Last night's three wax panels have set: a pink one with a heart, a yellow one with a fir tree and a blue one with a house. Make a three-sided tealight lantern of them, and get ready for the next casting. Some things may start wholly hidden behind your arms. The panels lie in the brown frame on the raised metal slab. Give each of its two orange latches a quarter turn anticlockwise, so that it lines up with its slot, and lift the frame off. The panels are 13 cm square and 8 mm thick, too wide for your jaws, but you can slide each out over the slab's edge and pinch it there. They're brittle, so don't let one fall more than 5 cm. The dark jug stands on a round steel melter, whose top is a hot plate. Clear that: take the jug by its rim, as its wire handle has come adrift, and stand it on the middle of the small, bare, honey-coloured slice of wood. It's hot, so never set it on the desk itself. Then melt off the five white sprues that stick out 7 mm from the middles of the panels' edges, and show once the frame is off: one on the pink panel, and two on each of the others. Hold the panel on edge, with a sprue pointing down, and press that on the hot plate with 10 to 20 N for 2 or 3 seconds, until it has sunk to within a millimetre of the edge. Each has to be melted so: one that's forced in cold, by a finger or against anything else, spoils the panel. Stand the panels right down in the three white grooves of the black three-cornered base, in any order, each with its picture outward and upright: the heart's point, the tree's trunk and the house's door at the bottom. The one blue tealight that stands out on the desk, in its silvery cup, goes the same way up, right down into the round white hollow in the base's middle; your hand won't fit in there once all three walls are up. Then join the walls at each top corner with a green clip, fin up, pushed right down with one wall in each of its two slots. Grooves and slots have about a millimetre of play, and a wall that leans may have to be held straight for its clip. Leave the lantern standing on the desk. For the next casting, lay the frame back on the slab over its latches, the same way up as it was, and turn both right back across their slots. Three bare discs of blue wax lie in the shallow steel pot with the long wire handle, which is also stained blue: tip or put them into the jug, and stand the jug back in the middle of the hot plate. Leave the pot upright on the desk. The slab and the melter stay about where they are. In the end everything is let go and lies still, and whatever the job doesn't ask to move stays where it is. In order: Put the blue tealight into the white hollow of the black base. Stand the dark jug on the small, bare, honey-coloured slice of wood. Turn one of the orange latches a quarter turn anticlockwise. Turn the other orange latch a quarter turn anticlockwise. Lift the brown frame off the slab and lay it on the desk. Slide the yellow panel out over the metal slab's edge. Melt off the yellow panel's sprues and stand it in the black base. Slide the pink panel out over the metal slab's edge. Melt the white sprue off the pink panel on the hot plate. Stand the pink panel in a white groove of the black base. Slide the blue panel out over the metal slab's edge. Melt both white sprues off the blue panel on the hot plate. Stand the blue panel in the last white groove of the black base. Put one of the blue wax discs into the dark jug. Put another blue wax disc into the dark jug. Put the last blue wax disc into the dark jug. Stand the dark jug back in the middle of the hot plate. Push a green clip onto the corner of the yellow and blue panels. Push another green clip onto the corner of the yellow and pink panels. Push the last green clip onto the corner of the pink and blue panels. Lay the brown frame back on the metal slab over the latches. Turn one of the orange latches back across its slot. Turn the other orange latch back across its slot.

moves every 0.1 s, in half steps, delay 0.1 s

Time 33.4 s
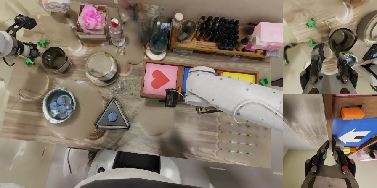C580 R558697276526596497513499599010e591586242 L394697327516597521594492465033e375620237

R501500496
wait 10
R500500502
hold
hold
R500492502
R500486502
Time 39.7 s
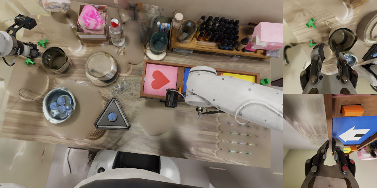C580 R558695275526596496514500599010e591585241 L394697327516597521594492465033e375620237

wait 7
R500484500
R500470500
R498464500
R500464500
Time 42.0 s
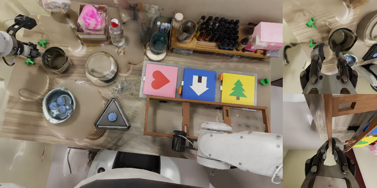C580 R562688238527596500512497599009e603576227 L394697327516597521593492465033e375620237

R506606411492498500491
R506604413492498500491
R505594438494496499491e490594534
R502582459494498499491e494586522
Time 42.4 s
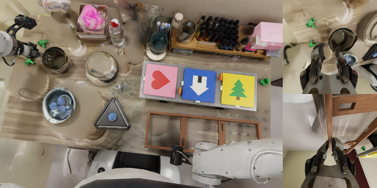C580 R563708225526597500511497599009e600590236 L394697327516597521593492465033e375620237

R499568476
R499560484
R500542490
R500526490
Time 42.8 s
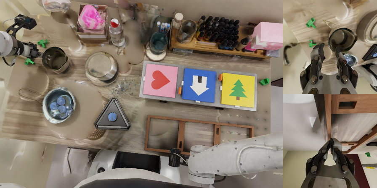C580 R564721222526596498511499599000e598602240 L394697327516597521593492465033e375620237

R499512492
R500500500
hold
hold
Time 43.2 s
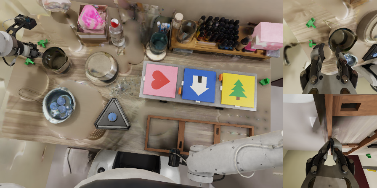C580 R564723222527596498510499599000e598604240 L394697327516597521593492465033e375620237

hold
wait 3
R500470498
R500438500
R513432524502500498514
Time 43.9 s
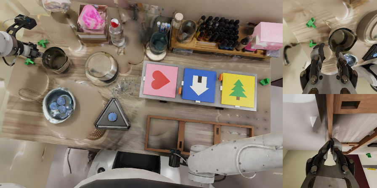C580 R564719221527596497511500599000e599601239 L394697327516597521593492465033e375620237

R523440549502500498514
R542440584499502496538
R555436606497502494530e535438449
R563436627500504492540e530452452
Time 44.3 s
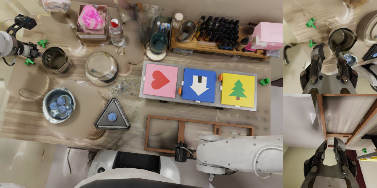C580 R570707231529596493509505599029e603588233 L394697327516597521593492465033e375620237

R562438623501504494529
R564446624499502494534
R566454626499502492521
R569466629496502491519
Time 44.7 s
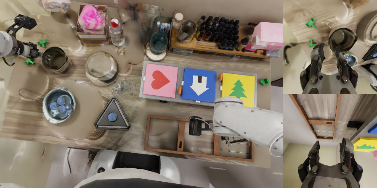C580 R582696254532594489510508599074e606581228 L394697327516597521593492465033e375620237

R569476629496502491510e478520533
R569490627496502491506e473538542
R566500622495502493500
R554502604495502493500
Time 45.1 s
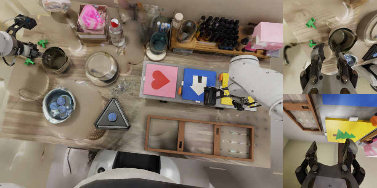C580 R597691279537592485511511599088e601584233 L394697327516597521593492465033e375620237

R543502590497502493500
R521504549
R503506518
R494504501
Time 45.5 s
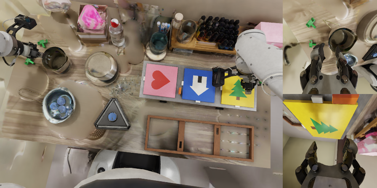C580 R604691293541590483513513598088e594590241 L394697327516597521593492465033e375620237

R496502501
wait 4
R496516501
R496532501498498500500
R496540499
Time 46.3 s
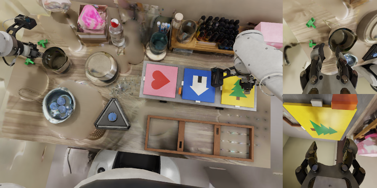C580 R604693294541590483512513598088e594592241 L394697327516597521593492465033e375620237

R498538498
R497522482
R495508464
R495500452
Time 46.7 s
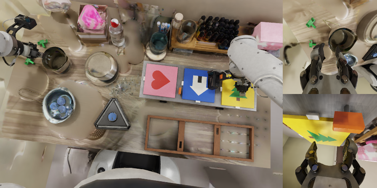C580 R603699292541590483512514598089e594595242 L394697327516597521593492465033e375620237

R499498453
R499498453
R499498453
R499498453
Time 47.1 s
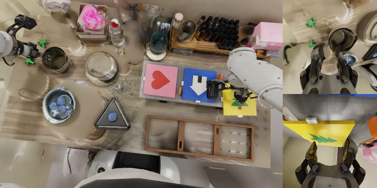C580 R601699282540590483512514598089e598592238 L394697327516597521593492465033e375620237

R499498453
R501498471
R502498489
R504498499
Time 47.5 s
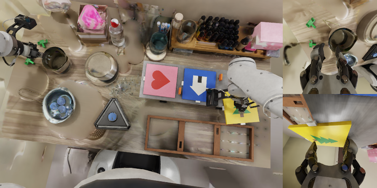C580 R601699276540590482512514598089e602589235 L394697327516597521593492465033e375620237

R504498499
R504498499
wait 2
R498474502498502502500
R493448505499504506500
R473452507501508516500
R451470501499512525500
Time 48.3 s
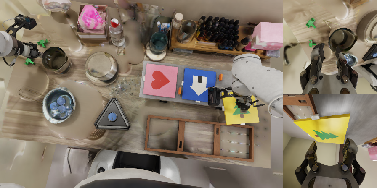C580 R599693275537591480514516598089e602586233 L394697327516597521593492465033e375620237

R419484491495522540490
R394486489496530552490
R382486492495532558486
R378486490493532560491
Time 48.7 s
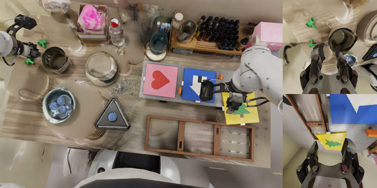C580 R581690273503596473523526594079e605586230 L394697327516597521593492465033e375620237

R377488487493534560488e540550472
R379490482491534563492e543562468
R374490479490534565488
R374490479490534563492
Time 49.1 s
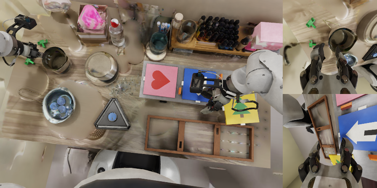C580 R554687271454585474530543585065e611594225 L394697327516597521593492465033e375620237

R374490479490534563488
R378490478490534563492e524584467
R377490476489534561488e516594468
R375490475490534563491
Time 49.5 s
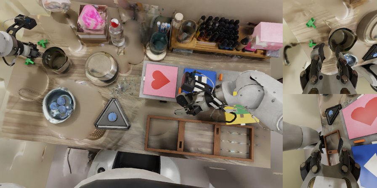C580 R528683268417554486526560575051e615607221 L394697327516597521593492465033e375620237

R377492472488532563488
R379492472488532563492
R409498472488534555491e480604471
R441504470487538549494e483598454
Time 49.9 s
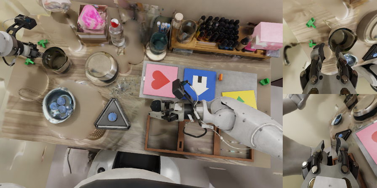C580 R504680265401512508514573567038e614624217 L394697327516597521593492465033e375620237

R502512477487546541495
R542520476486548531500
R588530479482556526500
R612532479482562526500
